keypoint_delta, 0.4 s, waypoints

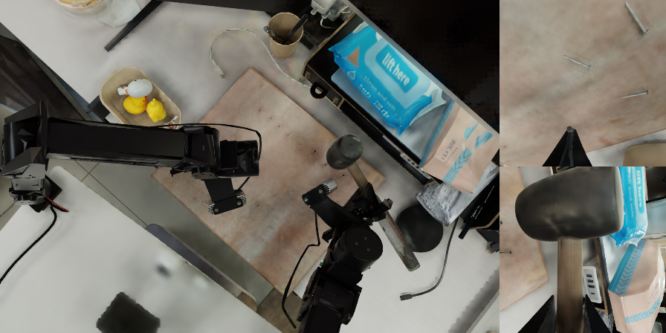R 218 879 113, 38 51 77, 51 -81 29, 20. L -65 965 191, 3 98 20, -96 8 -27, 1. Camera 1022, 0 98 18, 100 0 0

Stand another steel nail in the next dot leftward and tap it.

R500500500510484506490516494 L501491514530501483519499485
